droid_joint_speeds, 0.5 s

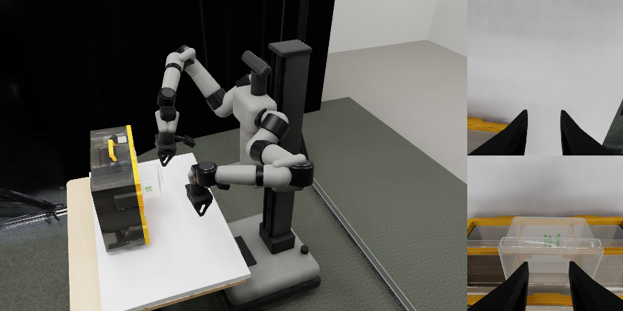R joints 37 156 93 -122 31 -16 -70, 424 4 241, 19 -2 -98, 10 99 0, 33. L joints 38 104 65 -129 13 -60 -87, 365 253 175, 1 1 -100, -6 100 1, 27. Torso joints 430. Base. Camera 661 1280 1137, -31 -76 -56, -92 38 0

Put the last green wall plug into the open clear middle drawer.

[-0.05, -0.12, 0.20, -0.37, 0.07, 0.31, 0.00, 0.62, 0.00, 0.00, 0.00, 0.00, 0.00, 0.00, 0.00, 0.69, 0.000, 0.000, 0.000, 0.000]
